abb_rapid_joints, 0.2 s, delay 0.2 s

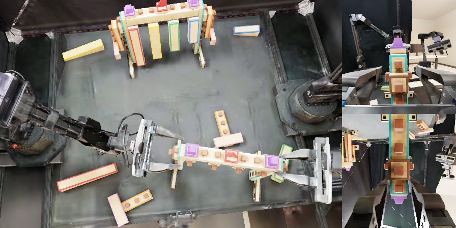R joints 86 -7 42 -72 90 126, -210 -246 235, 25 93 -27, -97 26 1, 31. L joints -17 16 47 -2 -77 3, -145 2 228, -26 -92 28, -96 27 -2, 63. Camera -273 25 910, 32 -2 -95, -11 -99 -1
T_ROB_R: MoveAbsJ [86.3,-7.2,42.5,-71.6,89.9,126.1], vmax, fine, tool0;
T_ROB_R: g_MoveTo 31.3;
T_ROB_L: MoveAbsJ [-17.3,15.8,46.8,-2.3,-77.3,2.8], vmax, fine, tool0;
T_ROB_L: g_MoveTo 63.0;

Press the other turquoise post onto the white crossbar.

T_ROB_R: MoveAbsJ [86.5,-6.7,42.6,-71.7,90.1,126.7], vmax, fine, tool0;
T_ROB_R: g_MoveTo 63.6;
T_ROB_L: MoveAbsJ [-17.5,15.6,47.9,-2.5,-78.6,2.6], vmax, fine, tool0;
T_ROB_L: g_MoveTo 63.6;
